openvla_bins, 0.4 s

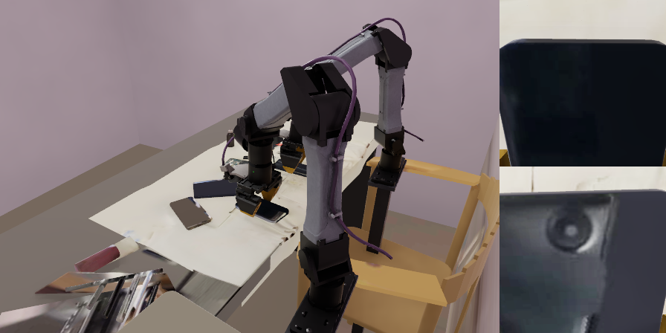R 133 -5 1152, -9 90 43, 42 -36 84, 70. L 23 100 995, -1 84 54, 57 -44 69, 66. Camera 600, 0 -88 -47

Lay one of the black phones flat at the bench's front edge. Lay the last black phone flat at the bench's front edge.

123 147 121 129 138 125 134 129 135 132 122 130 125 124
